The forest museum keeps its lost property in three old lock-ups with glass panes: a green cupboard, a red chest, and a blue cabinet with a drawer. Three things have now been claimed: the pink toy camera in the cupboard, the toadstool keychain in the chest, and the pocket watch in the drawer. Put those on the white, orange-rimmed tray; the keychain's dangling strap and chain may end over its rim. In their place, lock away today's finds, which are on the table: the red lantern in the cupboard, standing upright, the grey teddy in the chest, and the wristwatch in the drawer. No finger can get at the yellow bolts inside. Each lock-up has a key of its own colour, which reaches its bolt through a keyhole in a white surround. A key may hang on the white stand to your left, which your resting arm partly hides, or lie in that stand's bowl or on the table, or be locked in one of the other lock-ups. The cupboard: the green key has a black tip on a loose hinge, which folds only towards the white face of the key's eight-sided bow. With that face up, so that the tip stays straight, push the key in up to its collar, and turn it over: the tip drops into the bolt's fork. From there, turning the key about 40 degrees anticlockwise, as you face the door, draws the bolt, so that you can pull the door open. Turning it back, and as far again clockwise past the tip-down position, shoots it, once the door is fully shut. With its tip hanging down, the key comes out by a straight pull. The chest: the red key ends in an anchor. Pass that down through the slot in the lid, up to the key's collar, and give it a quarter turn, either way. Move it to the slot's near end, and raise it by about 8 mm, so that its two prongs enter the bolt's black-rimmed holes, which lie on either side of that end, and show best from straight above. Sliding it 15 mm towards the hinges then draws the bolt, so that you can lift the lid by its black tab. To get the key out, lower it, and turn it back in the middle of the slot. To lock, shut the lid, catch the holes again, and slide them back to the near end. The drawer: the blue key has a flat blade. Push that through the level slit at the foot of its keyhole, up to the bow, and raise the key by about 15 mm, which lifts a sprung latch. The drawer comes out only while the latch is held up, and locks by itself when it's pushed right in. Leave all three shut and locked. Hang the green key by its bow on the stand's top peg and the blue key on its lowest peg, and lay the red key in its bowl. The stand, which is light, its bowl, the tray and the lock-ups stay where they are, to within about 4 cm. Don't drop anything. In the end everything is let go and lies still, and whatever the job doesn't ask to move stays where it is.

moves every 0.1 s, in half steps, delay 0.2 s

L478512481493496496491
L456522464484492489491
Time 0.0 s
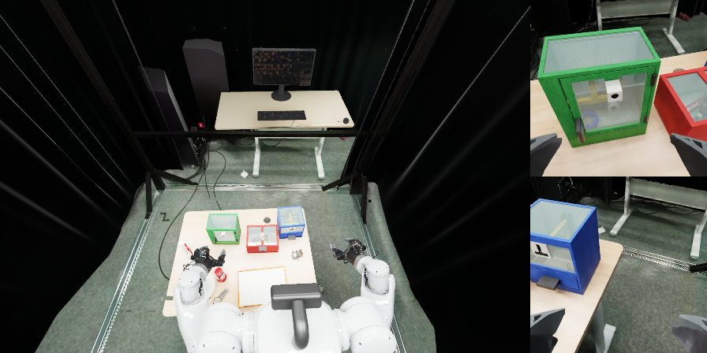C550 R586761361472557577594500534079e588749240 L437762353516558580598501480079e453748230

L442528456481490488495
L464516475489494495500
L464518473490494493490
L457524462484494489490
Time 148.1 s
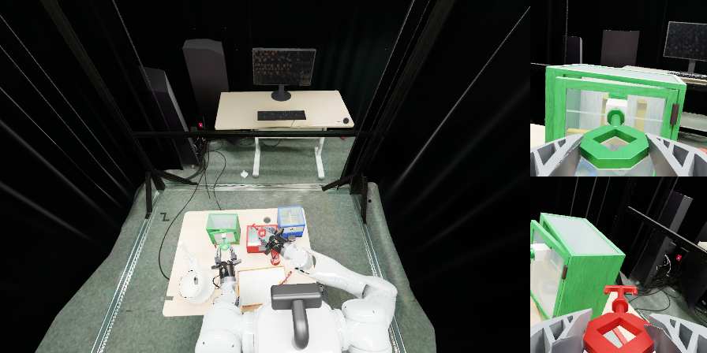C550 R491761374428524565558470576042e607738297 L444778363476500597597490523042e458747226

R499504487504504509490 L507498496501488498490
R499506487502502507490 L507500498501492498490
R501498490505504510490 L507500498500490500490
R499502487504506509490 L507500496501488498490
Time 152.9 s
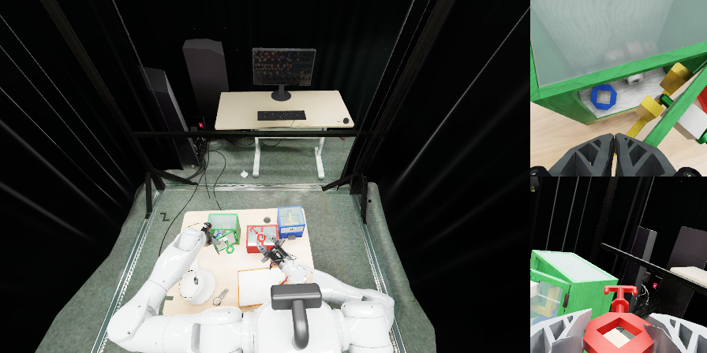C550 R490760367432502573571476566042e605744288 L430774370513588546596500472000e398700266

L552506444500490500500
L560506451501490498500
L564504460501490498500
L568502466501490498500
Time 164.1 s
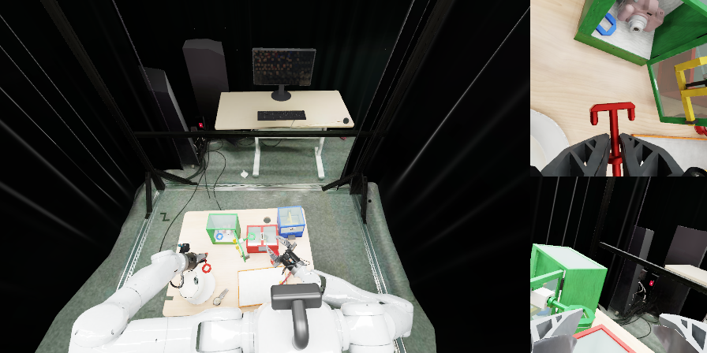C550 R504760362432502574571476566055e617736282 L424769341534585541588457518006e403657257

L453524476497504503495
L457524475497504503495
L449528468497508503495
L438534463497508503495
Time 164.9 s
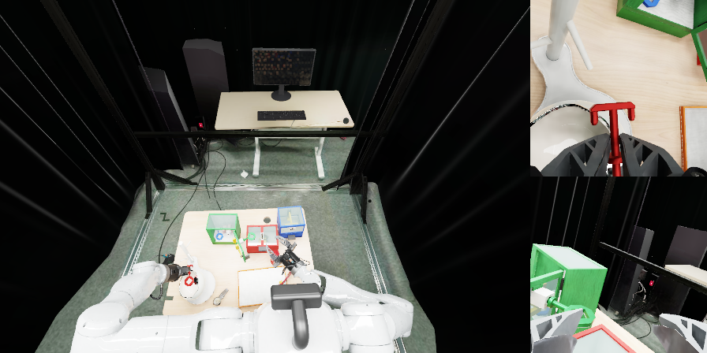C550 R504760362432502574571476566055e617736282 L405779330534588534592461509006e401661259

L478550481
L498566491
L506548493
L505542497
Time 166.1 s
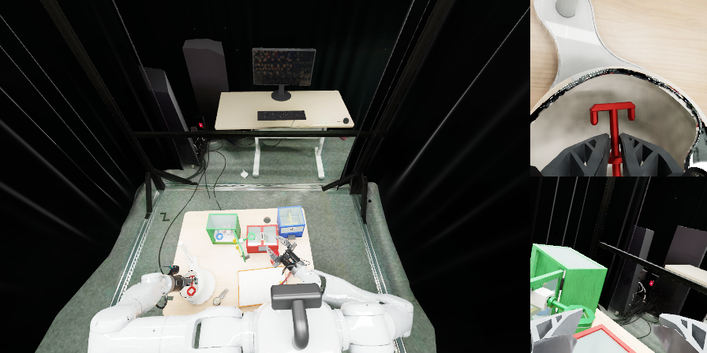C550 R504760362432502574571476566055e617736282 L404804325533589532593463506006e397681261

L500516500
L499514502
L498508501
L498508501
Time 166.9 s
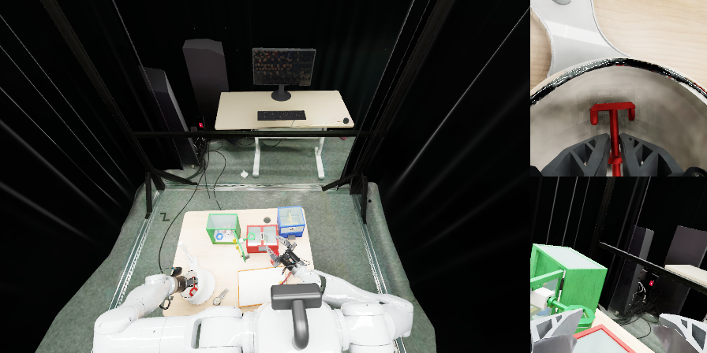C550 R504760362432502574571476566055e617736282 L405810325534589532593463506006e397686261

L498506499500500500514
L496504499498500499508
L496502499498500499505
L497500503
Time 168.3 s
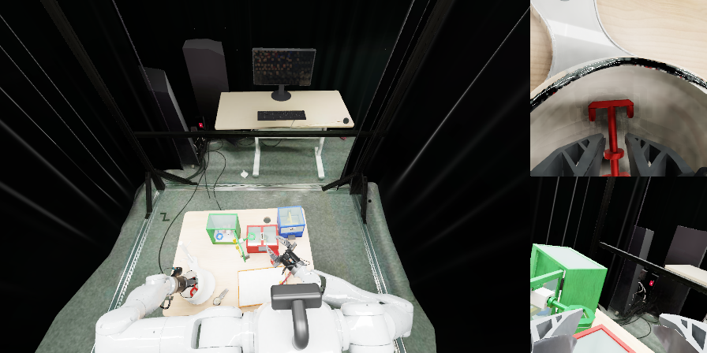C550 R504760362432502574571476566055e617736282 L405810325534589531592463506014e397686261

L478410489
L480404496501502502500
L485406500503502503500
L516432517515500504500
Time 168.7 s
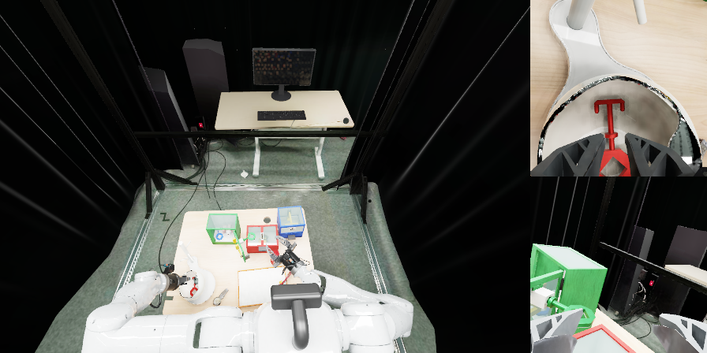C550 R504760362432502574571476566055e617736282 L399791324533589532593463506014e399671261

L541458533524500509500
L542482514513502504500
L542490520514502502508
L548494535523500507508
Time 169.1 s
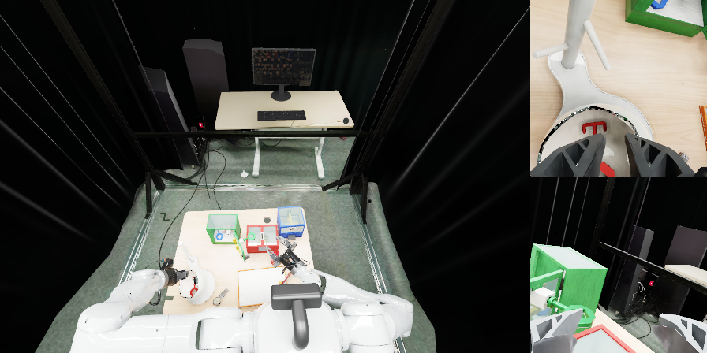C550 R504760362432502574571476566055e617736282 L404781329530586542594467501014e401660259

L557494533521500506500
L557498533521500506505
L559500542525502507500
L555504535522502504500
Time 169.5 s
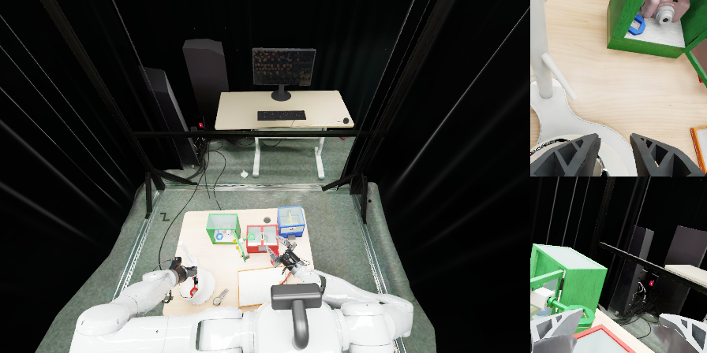C550 R504760362432502574571476566055e617736282 L412780338524579556596474496023e401661258

L549508539522500504505
L547514545525500507505
L548514541522502504500
L542520543520500504505
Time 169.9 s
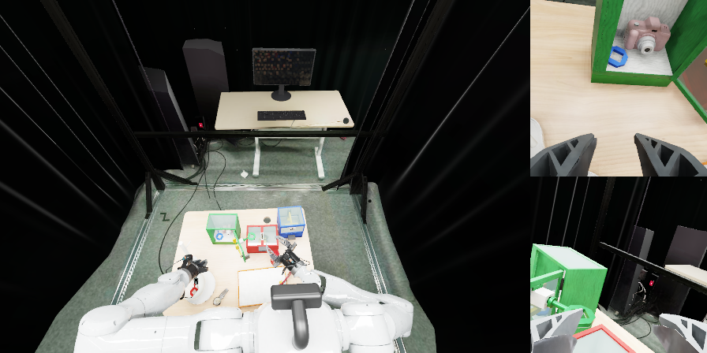C550 R504760362432502574571476566055e617736282 L421781346520570568598480492028e399668259

L537526552525500507500
L534528549523500507500
L528532548521500506500
L526534553523500507500
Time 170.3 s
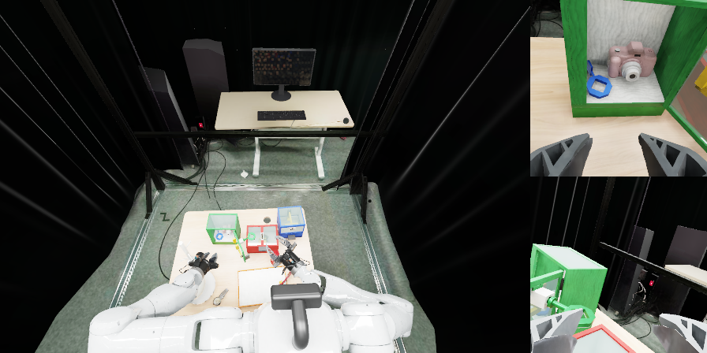C550 R504760362432502574571476566055e617736282 L430786357518557580598487488034e397686260

L523536550521498506500
L513522533513498504500
L509516528512498503508
L508516529512498503508
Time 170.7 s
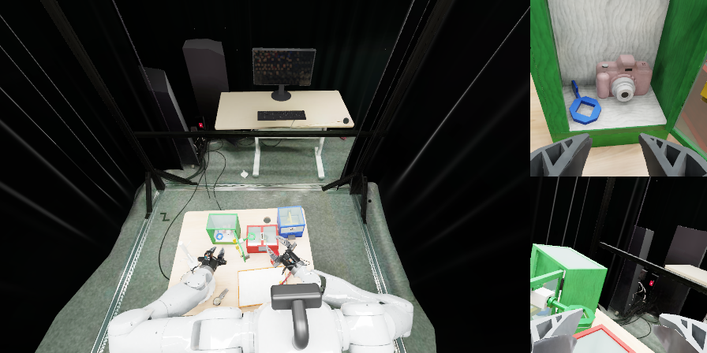C550 R504760362432502574571476566055e617736282 L435791366516547587599493486034e398702262

L511518526510500503505
L508514521510500503500
L506512514508498502500
L505512510
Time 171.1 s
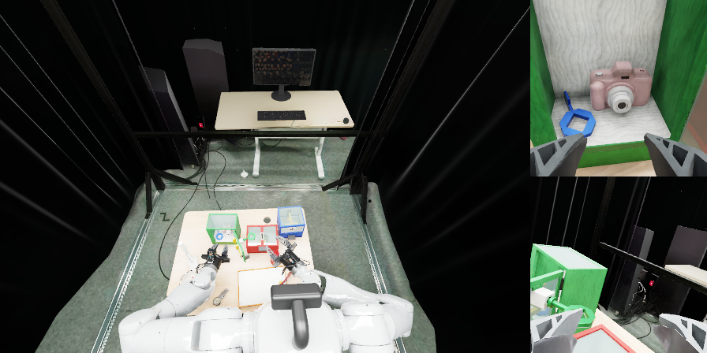C550 R504760362432502574571476566055e617736282 L437794371514540591599497485042e401711263

L504508509504500501500
L502506509
L502508507504500501500
L504508507e509520496
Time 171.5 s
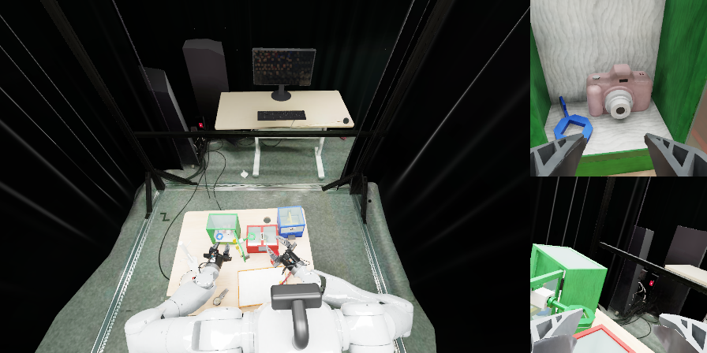C550 R504760362432502574571476566055e617736282 L438796374513537592599499486042e403715264

L505508506502500501500
L501504504
hold
hold
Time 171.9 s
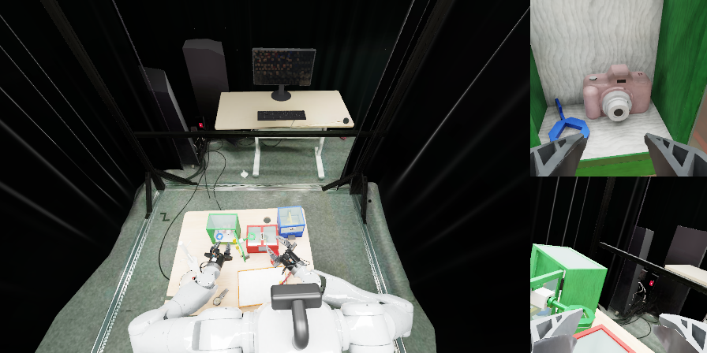C550 R504760362432502574571476566055e617736282 L439797376513535593599500486042e404719264

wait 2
L504512522502504501500
L508522546502506501500
L505524554500506500500
L503518547502506501500
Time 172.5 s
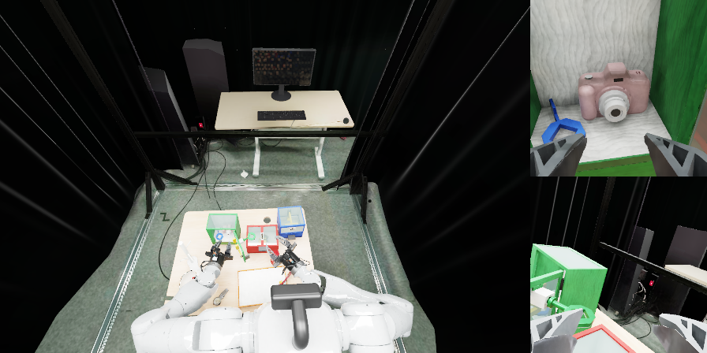C550 R504760362432502574571476566055e617736282 L440800380516534593599500483042e406722266

L500514535
L500512529500502500500
L503510524
L502506521
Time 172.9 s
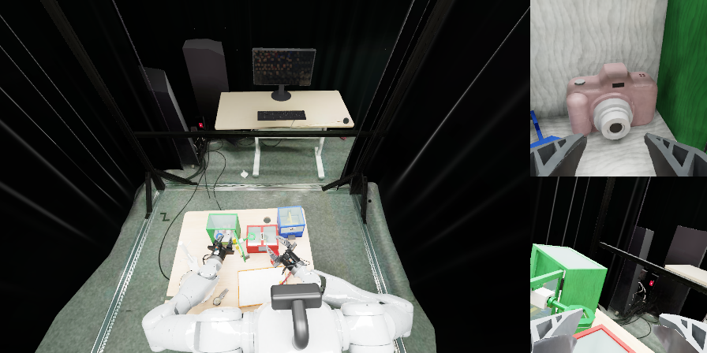C550 R504760362432502574571476566055e617736282 L441803388519534592598500479042e410728270

L502506513
L501504511
L502504509
L504504509
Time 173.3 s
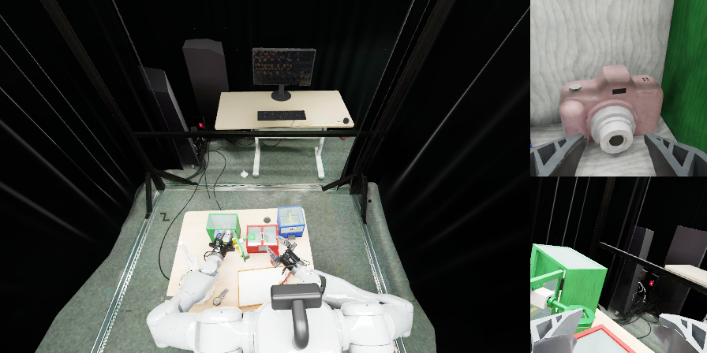C550 R504760362432502574571476566055e617736282 L442804391519534592598500480042e412730272

L504504509
L504504509
L504504509
L503504505
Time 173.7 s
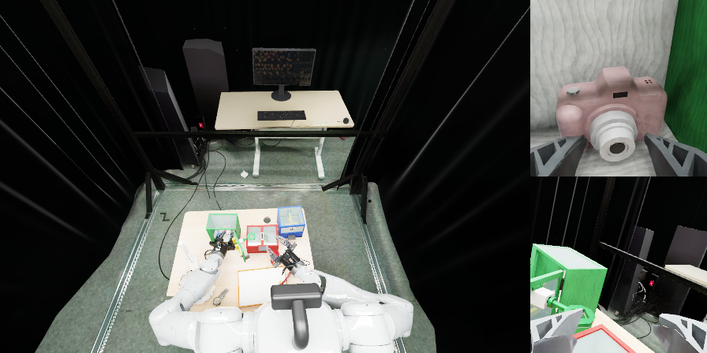C550 R504760362432502574571476566055e617736282 L442804393519534592598500480042e413731274

L502502501500500500460
L501502498500500500460
L501502498500502500472
L500500500500500500474
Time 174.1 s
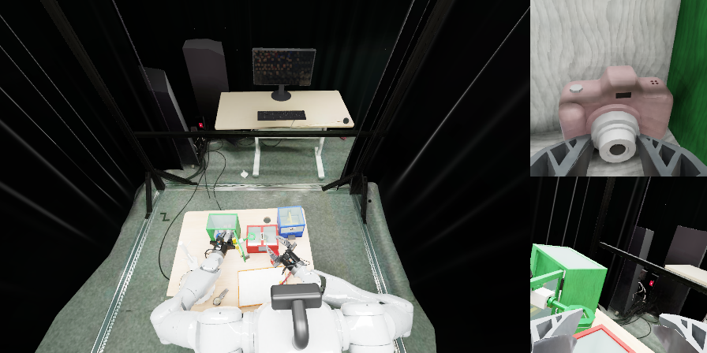C550 R504760362432502574571476566055e617736282 L442805394519534592598500480028e414731275

L500498500500500500474
L502498501500500500475
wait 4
L496486499
L492474498
L485470481
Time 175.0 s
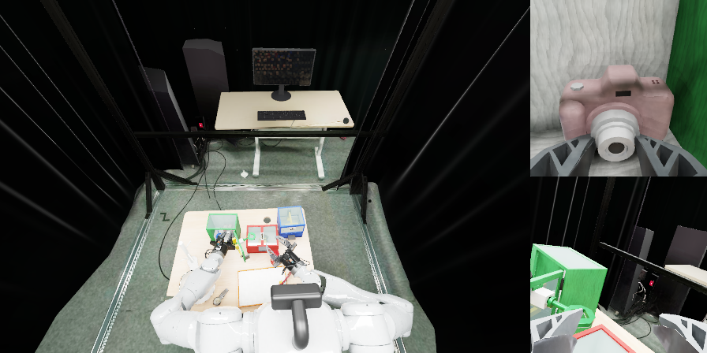C550 R504760362432502574571476566055e617736282 L442805394520534592598500479026e413731274

L483476464
L484488441
L485490431
L489496451
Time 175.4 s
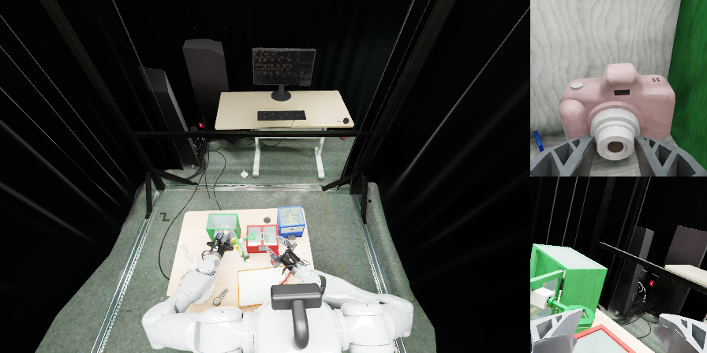C550 R504760362432502574571476566055e617736282 L439799387520533592598500479025e409725270

L491496452
L489490438
L487494438
L502496434498504499490
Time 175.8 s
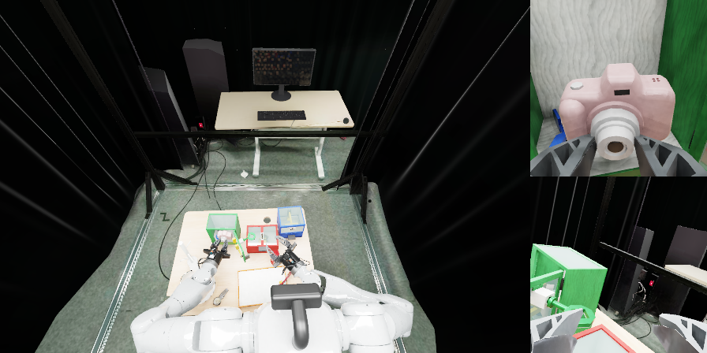C550 R504760362432502574571476566055e617736282 L436796376519533592598500479025e404718264

L510494430
L514496423498506501490e487462473
L511498449498506499490
L510498451498506499490
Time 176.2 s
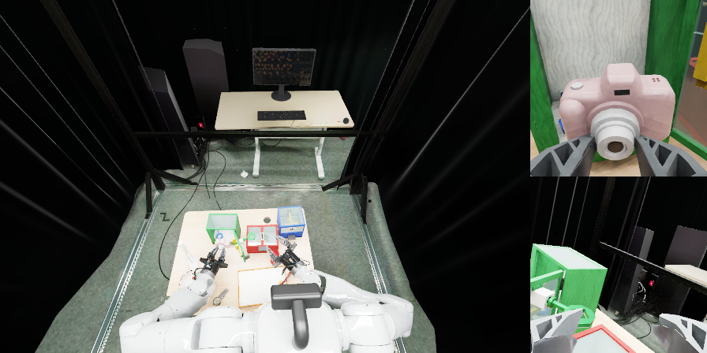C550 R504760362432502574571476566055e617736282 L437795365521533592597500477025e401711261

L517494440500508500490
L521498427498508499490
L515502448
L521504450498506499490
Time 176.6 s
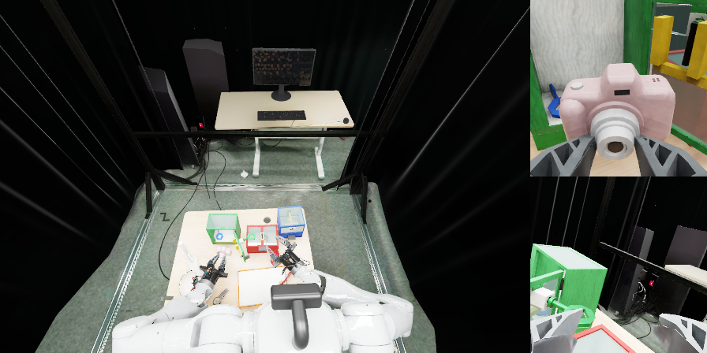C550 R504760362432502574571476566055e617736282 L440793353526533591596500472025e399705258

L529502442500508500490
L532506432498510499490
L539510436498510499490
L546514442498508499490
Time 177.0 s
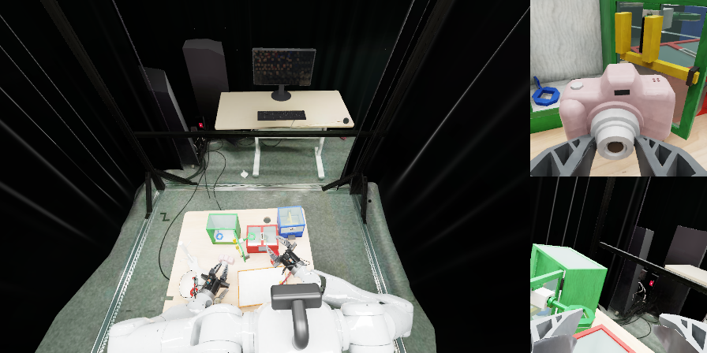C550 R504760362432502574571476566055e617736282 L445793343531533589594501467025e399702257

L549516447498508499490
L553518455498508499490
L557522460498508499490
L561524461499508498490
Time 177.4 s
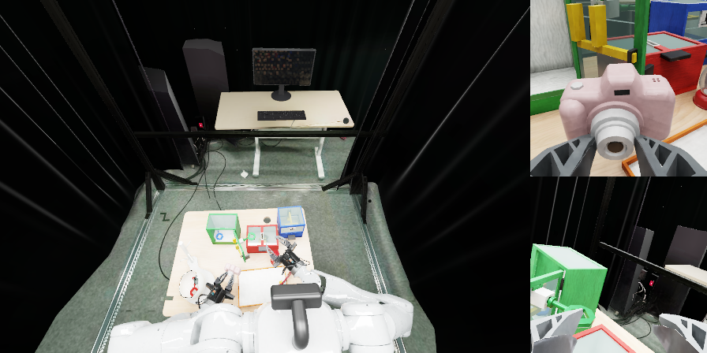C550 R504760362432502574571476566055e617736282 L454795332537533587592501461025e399703255

L538516476e511524478
L536520477498504499490e513526477
L547524474500506500490
L550526471498506499490
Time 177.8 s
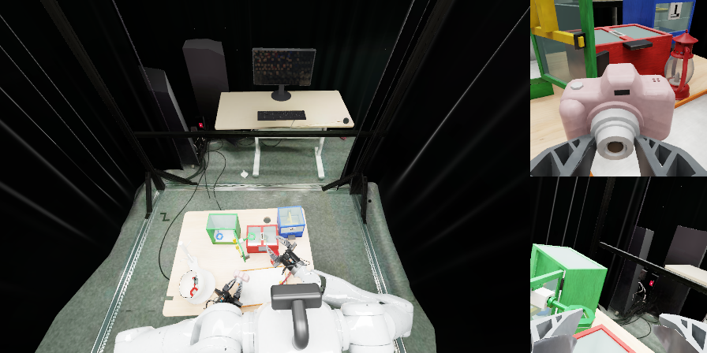C550 R504760362432502574571476566055e617736282 L465799326542533585590500456025e401709252

L533520478
L516526488500502500490
L509534492
L504534495
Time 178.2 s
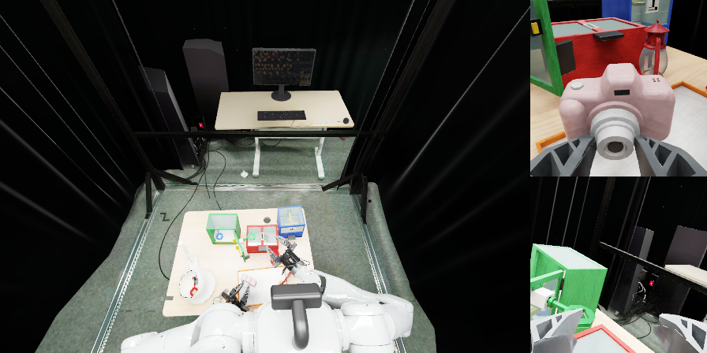C550 R504760362432502574571476566055e617736282 L474803321545533583588500453025e404715249

L504526495
L503520497
L503512497
L501510498
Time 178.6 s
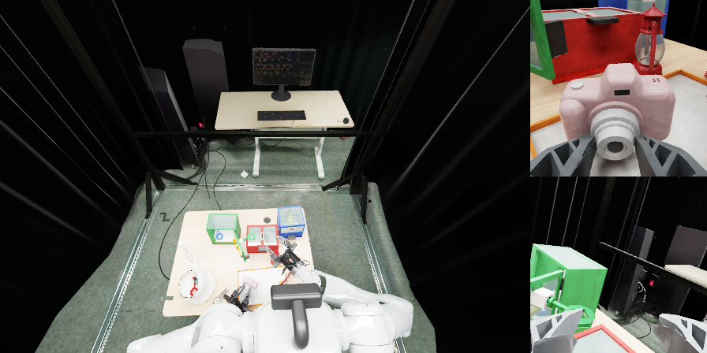C550 R504760362432502574571476566055e617736282 L475809321545533583588500452025e407720247

L499512498
L499514498
L501514498
L501512498
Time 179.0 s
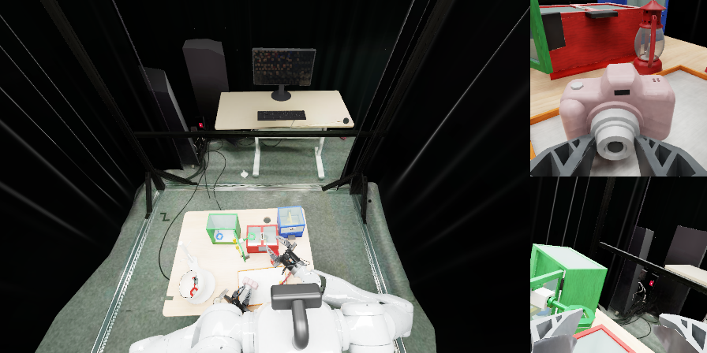C550 R504760362432502574571476566055e617736282 L475811320545533583588500452025e408722247

L499512498
L499508498498502499520
L501504498498502499520
L498502499499500502516e503500490
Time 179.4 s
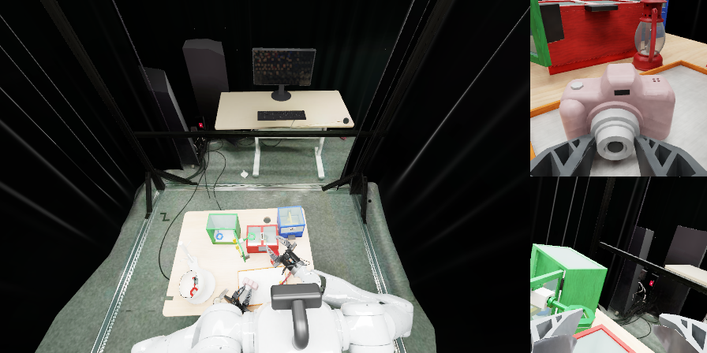C550 R504760362432502574571476566055e617736282 L475813320545533583588500452026e409723247

Le503500488
hold
hold
hold
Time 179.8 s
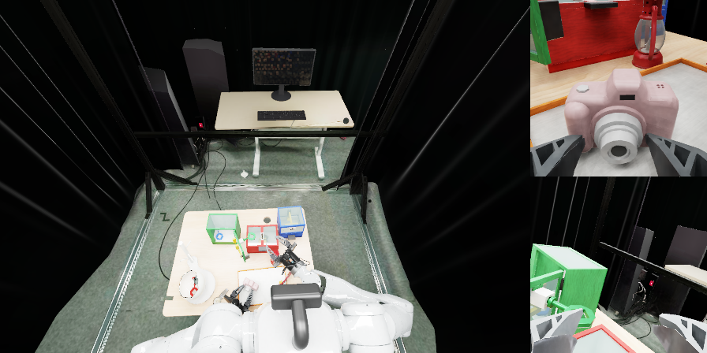C550 R504760362432502574571476566055e617736282 L475813320545534583588500452044e409723246

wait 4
L484466485
L465432469498498499500
L448442487495494503494
L443464511493490504494
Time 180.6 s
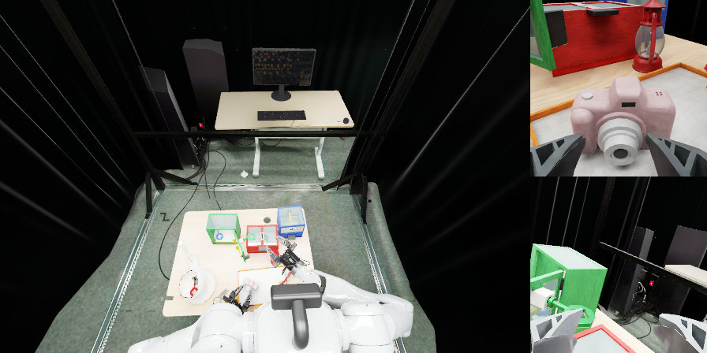C550 R504760362432502574571476566055e617736282 L473809318545534583588500452044e407719246

L438470526494488507500
L441474531494488507495
L442478535493486504495
L446480536493488504500
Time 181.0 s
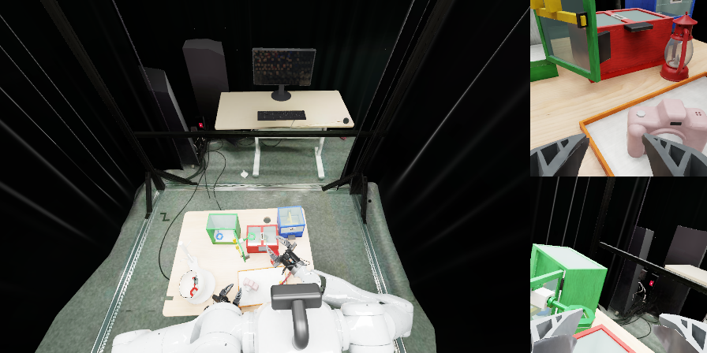C550 R504760362432502574571476566055e617736282 L460801320537539584591501459038e400706251

L455486547494490507495
L462492560494488507495
L466490559496490505500
L473494563496490505500
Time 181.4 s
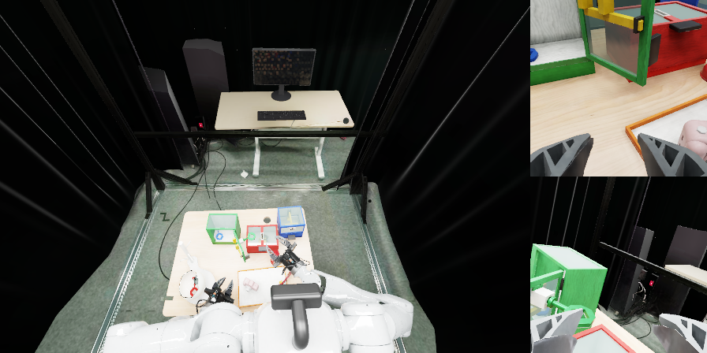C550 R504760362432502574571476566055e617736282 L450799329527546584595502468031e398699255

L476502570494490505500
L480500575497490503500
L482500549499492502500
L482500547499492502493
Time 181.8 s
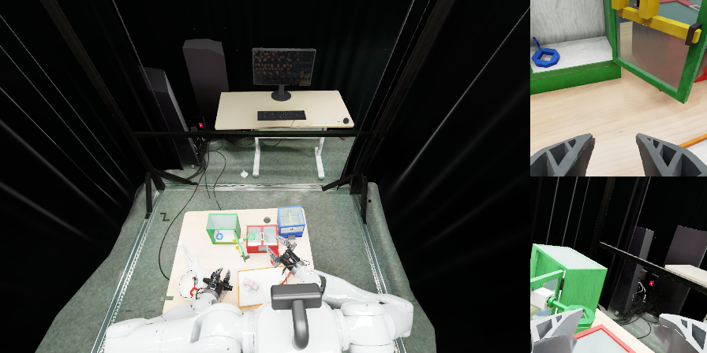C550 R504760362432502574571476566055e617736282 L445799341520551584597504475030e398700256

L476508560494490505493
L476504576496488505500e515548492
L484498549499492504500e511534491
L480500546499492504500
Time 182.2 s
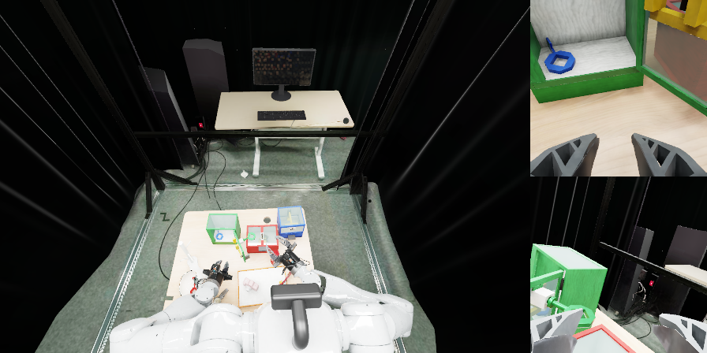C550 R504760362432502574571476566055e617736282 L441801352513555583598505481023e400705256

L477508558494490505500
L476502570497488503500
L481498551499492502500
L484500541499494502493
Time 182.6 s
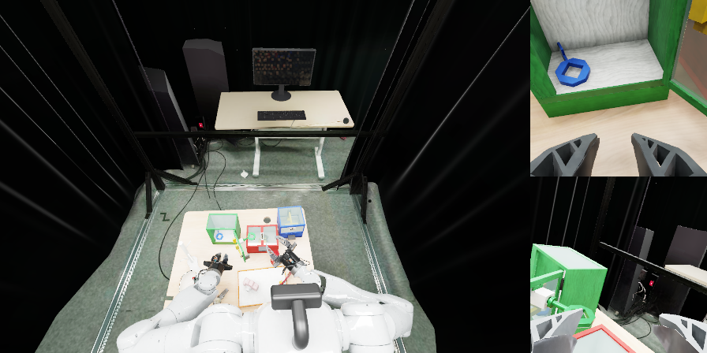C550 R504760362432502574571476566055e617736282 L437802364505558581599508488023e403714256

L485504537497494503493
L486502535498494501500
L487500530499494502500
L488500526
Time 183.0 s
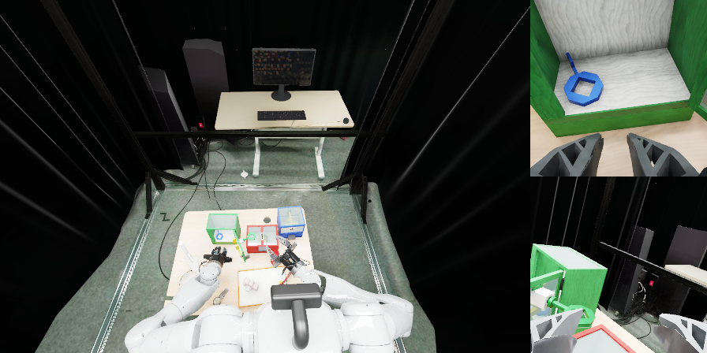C550 R504760362432502574571476566055e617736282 L435803371502560580599509491017e405720259

L490500520499496502500
L490502514
L492502512
L493504510498498501500
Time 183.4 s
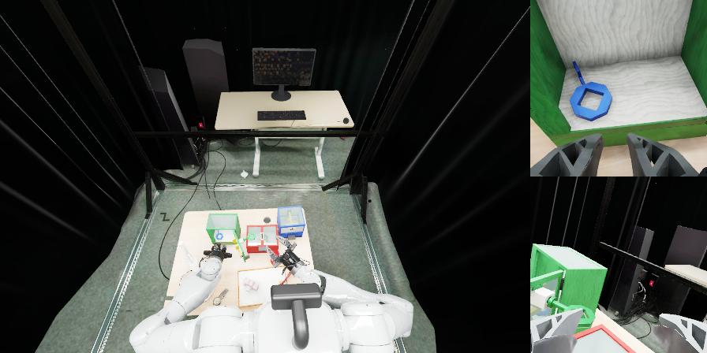C550 R504760362432502574571476566055e617736282 L434803376499560580599510493017e407723261

L495504511
L495502511
L494502507
L495502503e505510497
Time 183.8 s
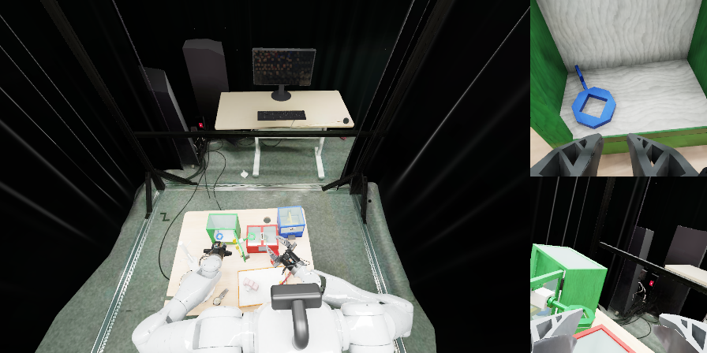C550 R504760362432502574571476566055e617736282 L433803378499561579599510494017e407724262

Le506508495
L496502499
L496502499
hold
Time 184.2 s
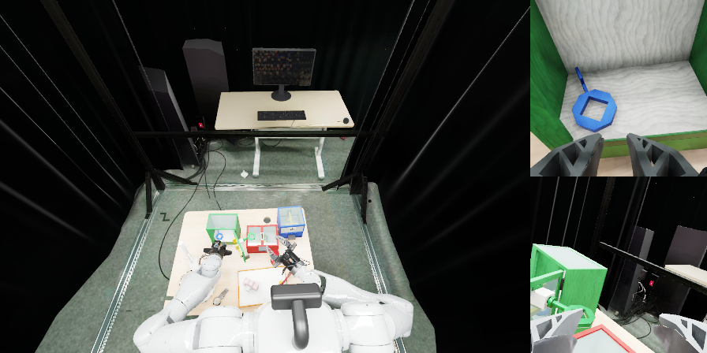C550 R504760362432502574571476566055e617736282 L433803378499561579599510494017e408725262

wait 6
L497504518
L497508532
L497504530
L499506525
L498510520
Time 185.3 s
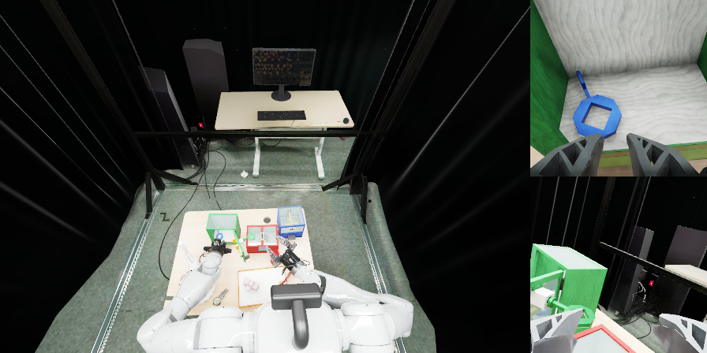C550 R504760362432502574571476566055e617736282 L432805382498561579599510494017e410728263

L500508515
L501508513
L501508511
L502508509
